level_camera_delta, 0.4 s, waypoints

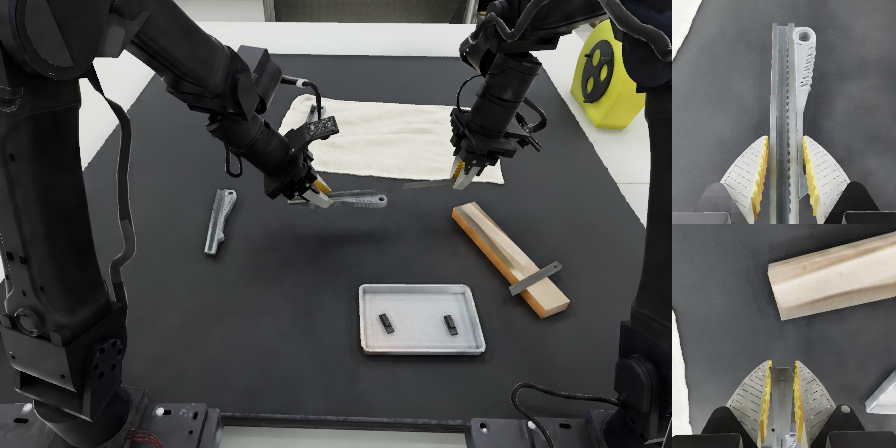R 191 431 558, -25 97 -5, 15 -1 -99, 12. L -18 438 528, 64 77 9, 15 -1 -99, 22. Camera 509, 0 69 73, 100 0 0

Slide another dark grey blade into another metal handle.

R494502498500499500494 L504493499501502497478
